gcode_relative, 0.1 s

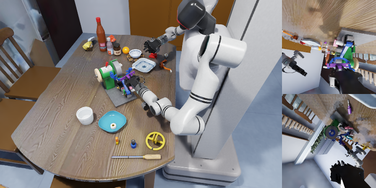R 272 -220 231, 46 88 11, -70 44 -56, 11. L 351 -43 149, 60 -78 -18, 76 62 -19, 18. Camera 158 725 807, 11 -70 -71, -99 -15 -1

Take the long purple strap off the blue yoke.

T1 G91 G1 X0.0 Y0.0 Z0.0 A0.0 B0.0 C0.0 S9.9
T2 G91 G1 X-5.7 Y6.5 Z-0.7 A2.4 B1.8 C-1.4 S0.0
